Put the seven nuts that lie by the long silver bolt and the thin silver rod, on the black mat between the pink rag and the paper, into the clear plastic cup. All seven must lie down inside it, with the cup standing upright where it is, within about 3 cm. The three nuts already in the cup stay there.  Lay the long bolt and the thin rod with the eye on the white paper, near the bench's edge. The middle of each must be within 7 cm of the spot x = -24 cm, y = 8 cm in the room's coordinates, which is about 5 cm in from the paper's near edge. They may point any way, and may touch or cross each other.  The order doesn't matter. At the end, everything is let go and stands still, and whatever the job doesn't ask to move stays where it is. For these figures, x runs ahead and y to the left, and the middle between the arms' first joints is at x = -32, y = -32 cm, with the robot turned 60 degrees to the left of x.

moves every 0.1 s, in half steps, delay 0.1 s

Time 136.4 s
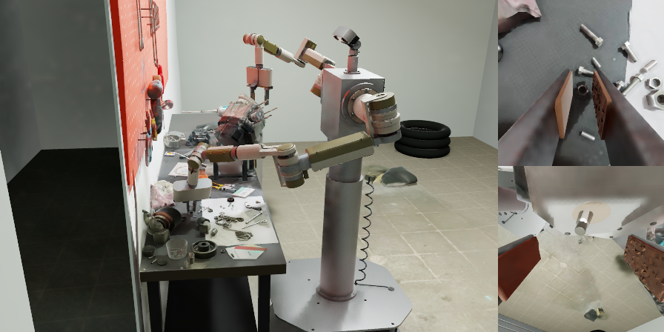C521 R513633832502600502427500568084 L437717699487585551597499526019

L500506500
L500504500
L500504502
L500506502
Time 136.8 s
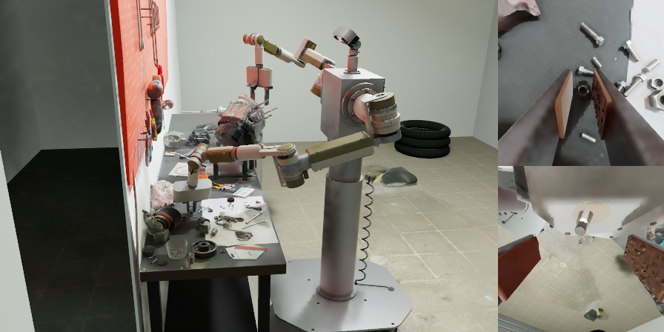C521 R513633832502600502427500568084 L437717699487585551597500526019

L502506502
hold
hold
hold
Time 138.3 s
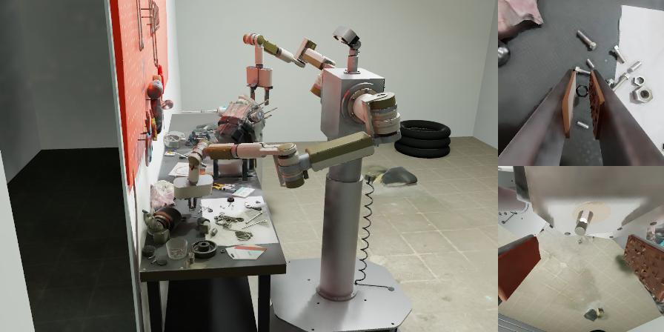C521 R513633832502600502427500568084 L440706695487585552597498526012

L503462472
L499490492
hold
hold
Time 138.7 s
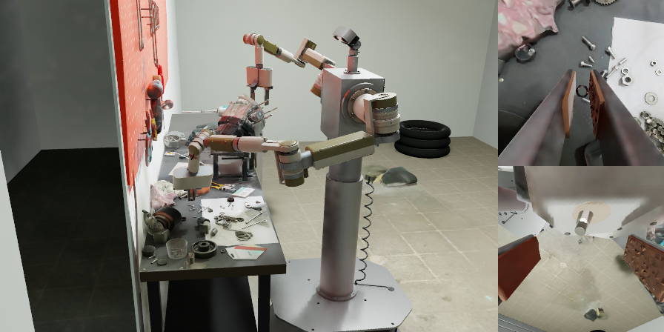C521 R513633832502600502427500568084 L439700691486585551597500526012

hold
L490498461496496500490
L472490362490486497490
L463474251482472494490
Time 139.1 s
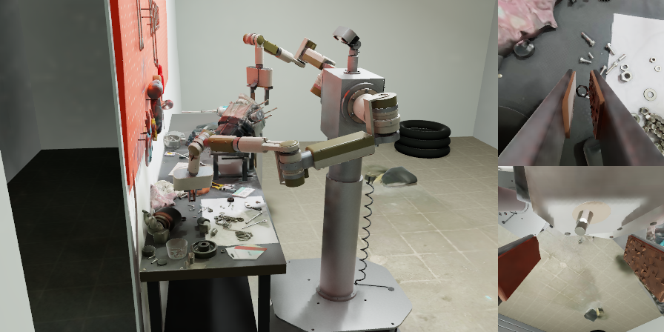C521 R513633832502600502427500568084 L438700680486586548595499530012

L472460182479460494490
L498452176481458492490
L520454219485464492490
L522468323490476495490
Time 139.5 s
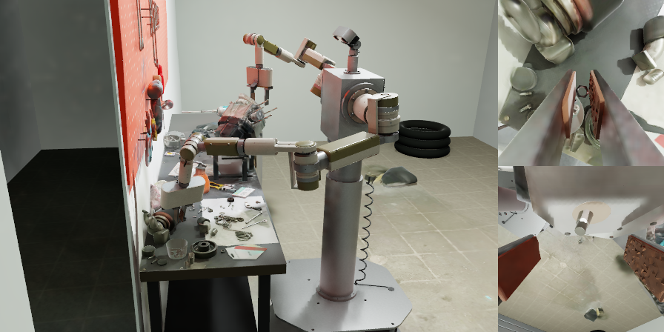C521 R513633832502600502427500568084 L436693621481593532585500553012

L511486433498490498490
L499496490
hold
hold
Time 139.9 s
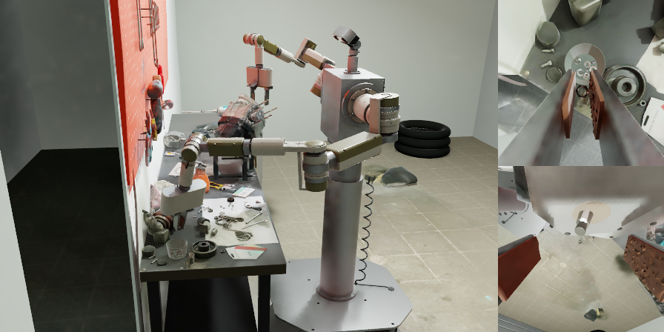C521 R513633832502600502427500568084 L438690606480594528581499559012

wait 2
L491528509
L477592528
L474640544
L486618539
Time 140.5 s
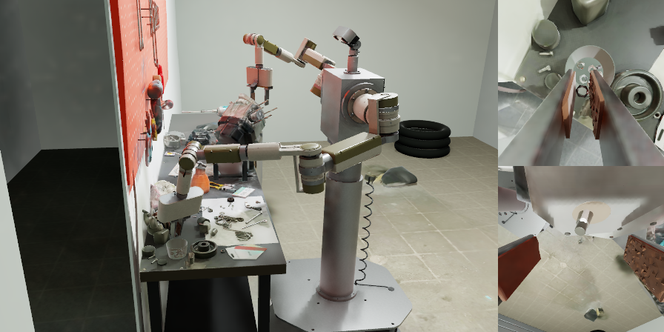C521 R513633832502600502427500568084 L433705610479594528581500559012

L502554522
L503510506
hold
hold
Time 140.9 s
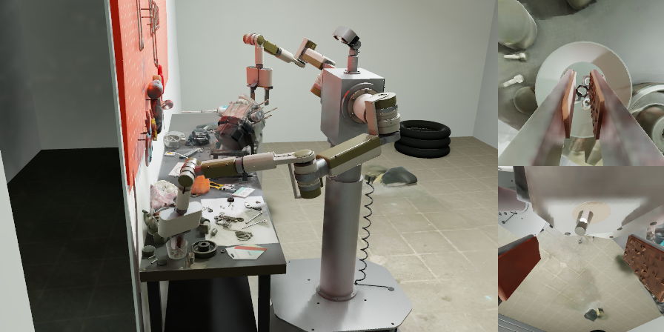C521 R513633832502600502427500568084 L434713614481594529581499559012

hold
L500500500500500500514
L500498500500500500510
L502488498
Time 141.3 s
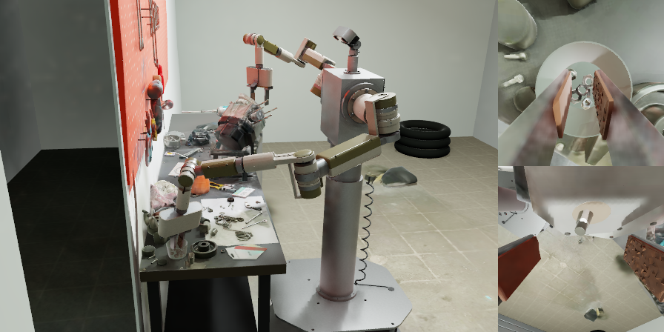C521 R513633832502600502427500568084 L434713614481594529581499559024

L503476494
L503472490
L503482494
L500494498
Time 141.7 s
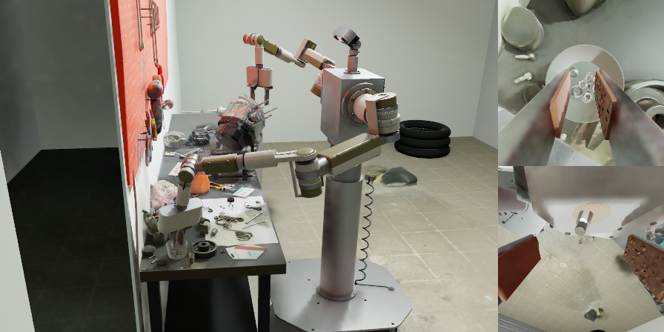C521 R513633832502600502427500568084 L434709612480594529581499559023

hold
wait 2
L502490500496502498500
L506464497489502491500
L509434493481502486500
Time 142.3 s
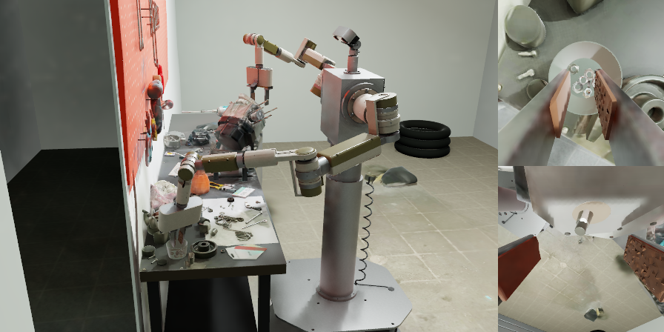C521 R513633832502600502427500568084 L435707612483595526581499558023

L511414491475502485500
L511416489477498486500
L507442493485498490500
L500474498494500497500
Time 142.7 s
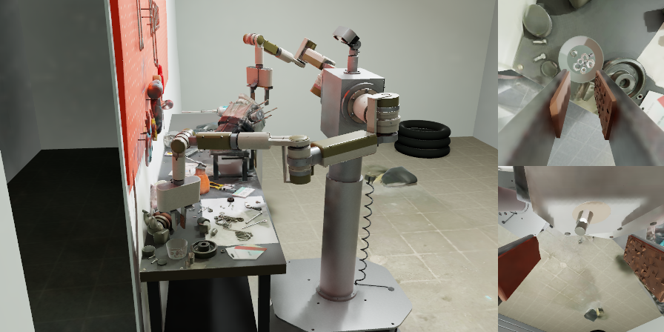C521 R513633832502600502427500568084 L438689609494599509581499559023

L498494502
L500502500
hold
hold
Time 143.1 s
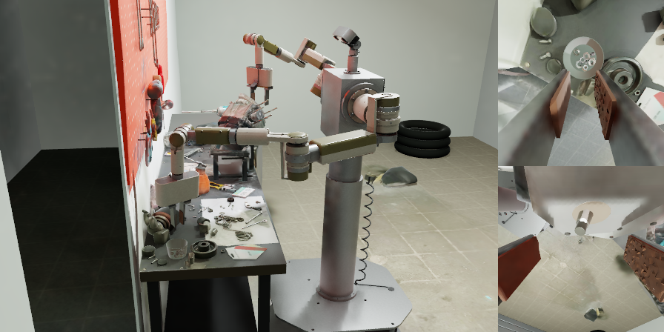C521 R513633832502600502427500568084 L437688609494599509581500559023

hold
hold
hold
hold
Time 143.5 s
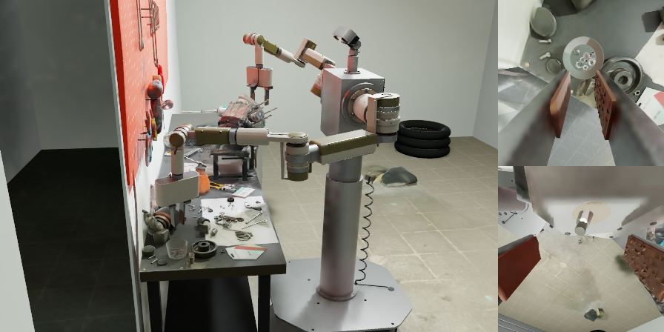C521 R513633832502600502427500568084 L437688609494599509581500559023

hold
hold
hold
hold
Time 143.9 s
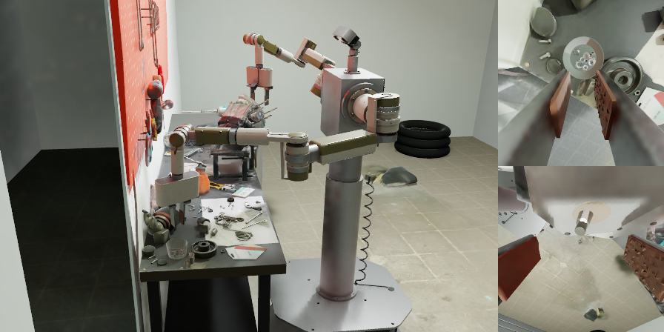C521 R513633832502600502427500568084 L437688609494599509581500559023

hold
hold
hold
hold
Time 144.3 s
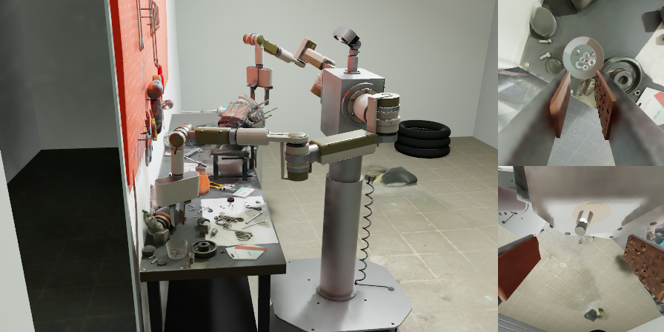C521 R513633832502600502427500568084 L437688609494599509581500559023

done
